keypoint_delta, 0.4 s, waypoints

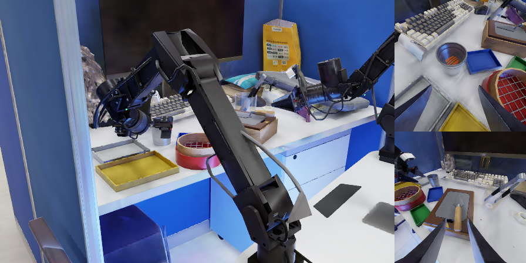R 245 337 1126, -89 31 34, 36 1 93, 41. L -126 388 999, 30 58 76, 95 -8 -31, 87. Camera 450, 0 36 93, 100 0 0

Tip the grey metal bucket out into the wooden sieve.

R500500500498500496502500504 L468537514532460493537447531
